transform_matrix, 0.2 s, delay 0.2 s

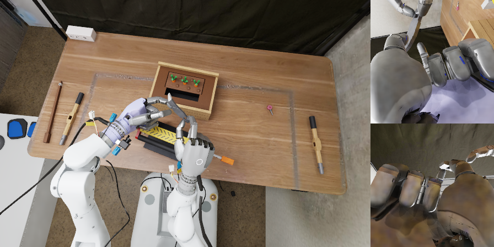R 504 -33 318, 95 20 -22, -30 69 -66, 12, tips -58 -150 227, -56 -170 228, -30 -142 132, -10 -145 128, 10 -152 121. L 528 16 333, -2 -100 7, 76 -6 -65, 23, tips -54 156 214, -53 188 216, -24 158 120, -4 160 116, 15 166 107. Camera 337 -46 882, 26 2 -96, 8 -100 0
right matrix: -0.019 -0.296 0.955 0.504 -0.692 0.694 0.201 -0.033 -0.722 -0.657 -0.218 0.318; gripper: 0.012; thumb: -0.058 -0.150 0.227; index: -0.056 -0.170 0.228; middle: -0.030 -0.142 0.132; ring: -0.010 -0.145 0.128; little: 0.010 -0.152 0.121
left matrix: -0.654 0.756 -0.018 0.528 -0.045 -0.062 -0.997 0.016 -0.755 -0.651 0.075 0.333; gripper: 0.023; thumb: -0.054 0.156 0.214; index: -0.053 0.188 0.216; middle: -0.024 0.158 0.120; ring: -0.004 0.160 0.116; little: 0.015 0.166 0.107

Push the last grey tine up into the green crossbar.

right matrix: -0.019 -0.296 0.955 0.504 -0.692 0.693 0.201 -0.033 -0.722 -0.657 -0.218 0.318; gripper: 0.000; thumb: -0.059 -0.150 0.227; ring: -0.009 -0.145 0.128
left matrix: -0.654 0.756 -0.018 0.530 -0.045 -0.063 -0.997 0.001 -0.755 -0.651 0.075 0.335; gripper: 0.025; thumb: -0.054 0.157 0.214
